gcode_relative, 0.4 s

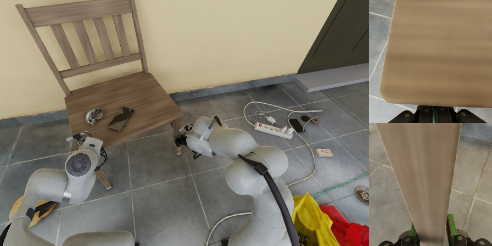R 623 12 189, 65 58 -50, 66 -75 -1, 36. L 373 426 377, 57 32 -75, 53 -85 4, 2. Camera -103 10 1146, 66 -4 -75, -3 -100 2

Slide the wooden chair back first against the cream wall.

T1 G91 G1 X-1.9 Y12.1 Z-1.1 A0.3 B0.1 C-0.4 S0.2
T2 G91 G1 X6.0 Y16.7 Z-4.0 A-0.6 B0.1 C-0.1 S1.6
